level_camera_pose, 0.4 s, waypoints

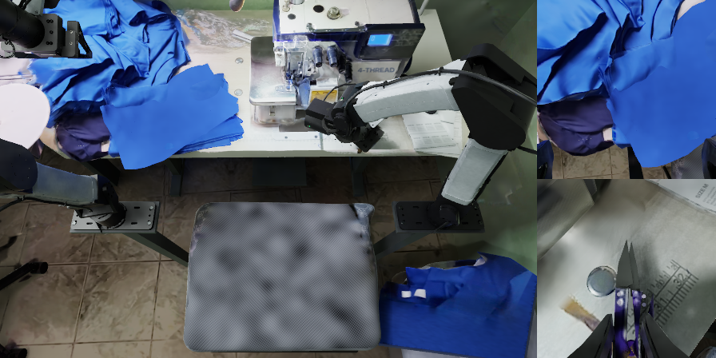R 252 713 448, 48 74 47, 67 3 -74, 19. L -420 473 484, 3 92 40, 100 -2 -4, 91. Camera 748, -1 92 39, 100 1 0
R563678362548574547567503426019 L395618371503592540600498496091

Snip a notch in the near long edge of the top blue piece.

R551669354521577560578524442000 L404625366506594535598502478082
